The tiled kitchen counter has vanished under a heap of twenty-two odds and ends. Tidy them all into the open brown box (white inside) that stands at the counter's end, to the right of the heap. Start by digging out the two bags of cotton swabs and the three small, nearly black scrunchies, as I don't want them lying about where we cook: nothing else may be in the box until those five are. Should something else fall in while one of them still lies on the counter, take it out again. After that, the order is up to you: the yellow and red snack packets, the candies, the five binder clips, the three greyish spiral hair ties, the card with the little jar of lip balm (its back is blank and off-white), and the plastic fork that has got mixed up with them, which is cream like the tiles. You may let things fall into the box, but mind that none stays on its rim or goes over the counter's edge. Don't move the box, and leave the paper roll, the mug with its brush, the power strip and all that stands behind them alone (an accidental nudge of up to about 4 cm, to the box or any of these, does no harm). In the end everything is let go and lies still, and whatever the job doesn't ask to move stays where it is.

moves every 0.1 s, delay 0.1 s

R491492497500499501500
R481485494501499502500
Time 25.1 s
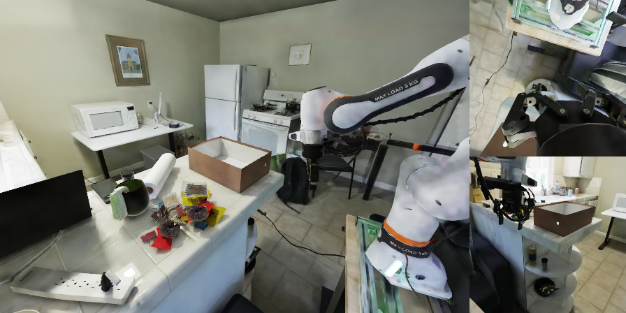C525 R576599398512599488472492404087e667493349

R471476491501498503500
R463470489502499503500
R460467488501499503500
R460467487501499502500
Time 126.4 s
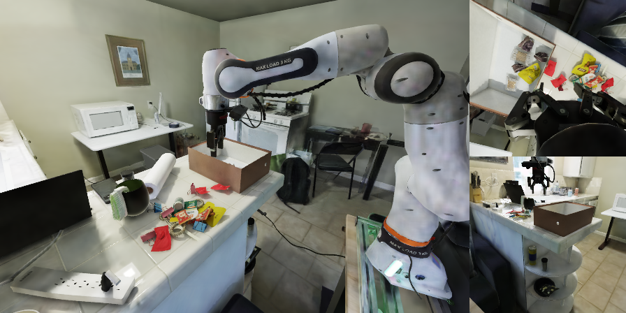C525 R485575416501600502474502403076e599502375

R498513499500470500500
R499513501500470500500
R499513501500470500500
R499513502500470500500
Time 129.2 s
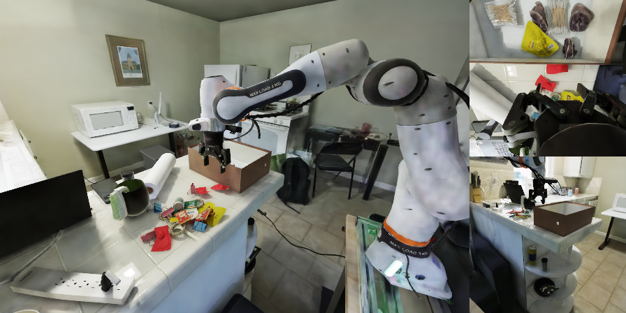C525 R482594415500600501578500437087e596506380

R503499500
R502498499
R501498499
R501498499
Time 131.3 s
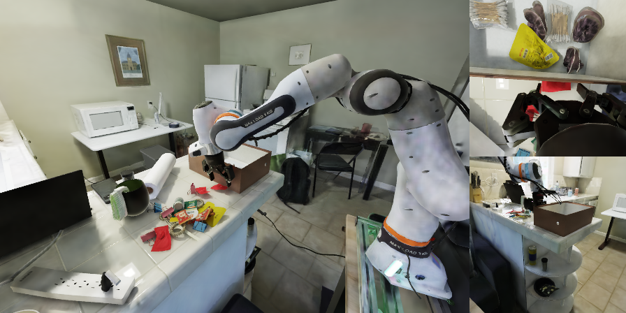C525 R488613419517598514581494441087e589512380

R495515503
R495514503
R495514503
R495515503
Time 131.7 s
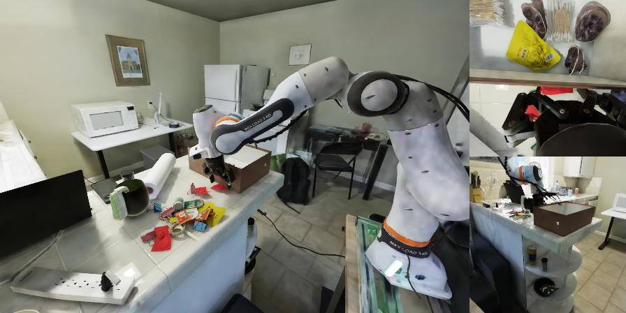C525 R489616420517597514581494441087e588513381

R495513503
R495512502501502501460
R494510502501502501460
R494508502501502501460
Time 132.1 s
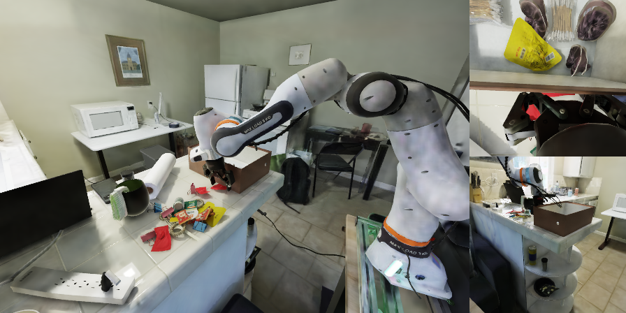C525 R489618420517598514581494441079e588513381

R495507502501502500460
R496511502501502500460
R497516501500502499460
R498520501500502498460
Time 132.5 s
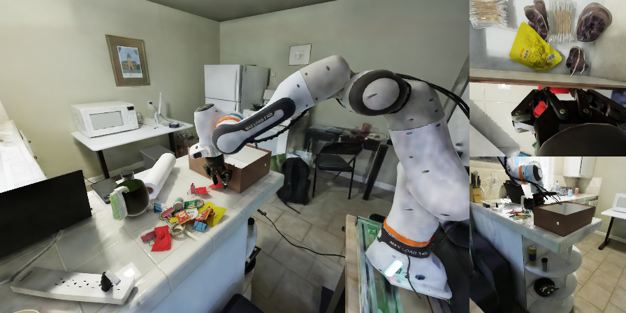C525 R488615420515598515581497441046e589512380

R499523500500502498460
R499524500500502497460
R499524500500502497460
R499524500500502497460
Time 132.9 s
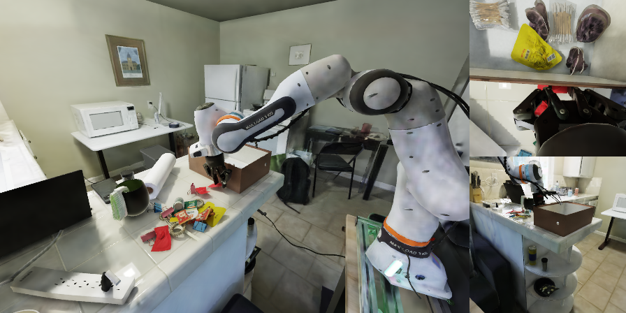C525 R488614420514598515581497441040e589511380

R499524500500502497490
R496517496500502497490
R493511492500502497490
R491494490500502497490
R489478488500503498463
R488460489500503498468
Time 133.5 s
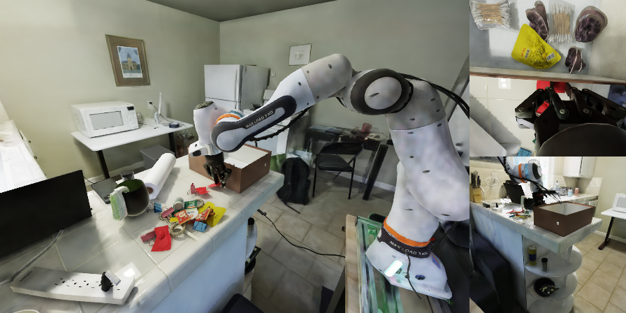C525 R487612419515598515581497442028e589511380

R489442491500503498476
R492429493499501499484
R494424494497498500492
R497426498495492502500
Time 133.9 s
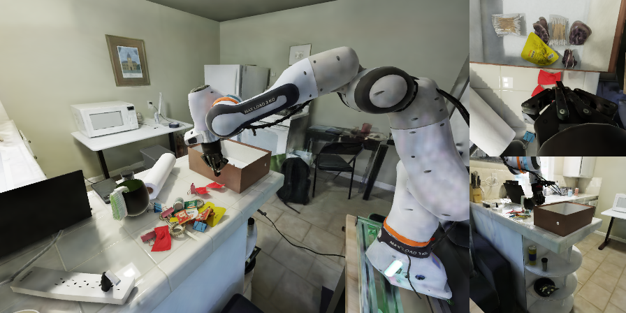C525 R485597418515598517581498442001e591510378

R499430503493488503500
R503449516492487503500
R506467527492487502500
R508486536491487502500
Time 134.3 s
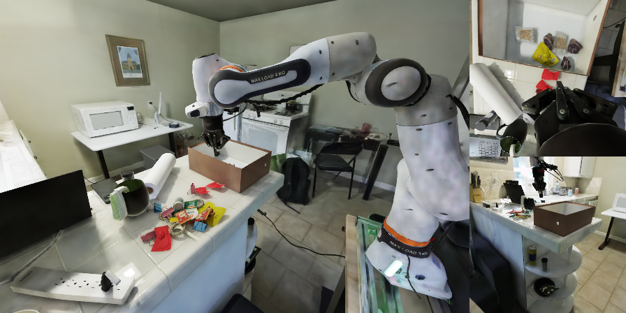C525 R485576422508598515587500452000e595506378

R508499539491487502500
R503503526492491502500
R500505526493491503500
R498508527493490503500
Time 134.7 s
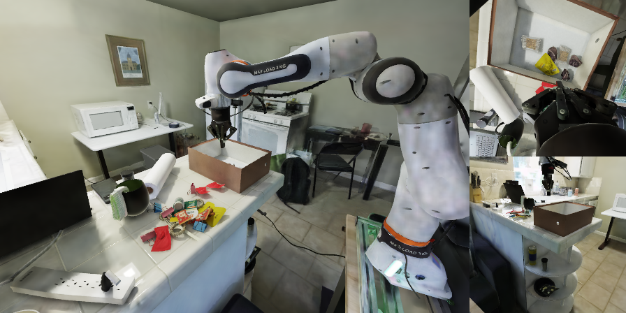C525 R490574434506599510592499462000e598505382

R495508519494492503500
R496511525493492503500
R495513530493491504500
R493511523494493503500
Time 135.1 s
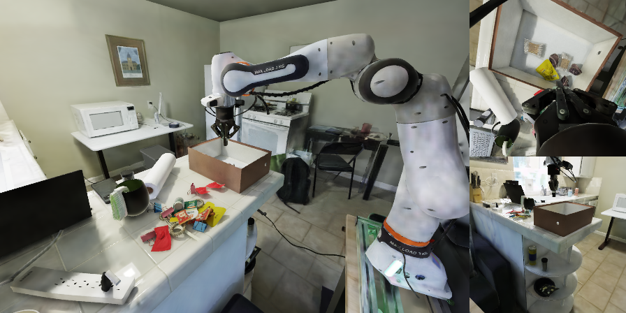C525 R493575442504600507595499470000e599505385

R492511524494494503540
R491511523495494503540
R488507515495496503540
R486503509496497503540
